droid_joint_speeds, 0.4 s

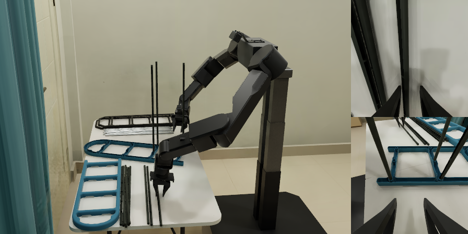R joints -29 57 73 -73 -27 34 -30, 338 -266 86, 30 84 -44, 94 -34 0, 40. L joints 46 -30 -65 50 0 -55 -27, 475 289 14, 12 0 -99, -99 2 -12, 27. Camera 560 1785 917, -10 -93 -34, -99 10 0

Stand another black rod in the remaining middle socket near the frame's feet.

[0.00, 0.00, 0.00, 0.00, 0.00, 0.00, 0.00, 0.60, 0.00, -0.01, 0.00, 0.03, 0.01, -0.01, -0.01, 1.00]
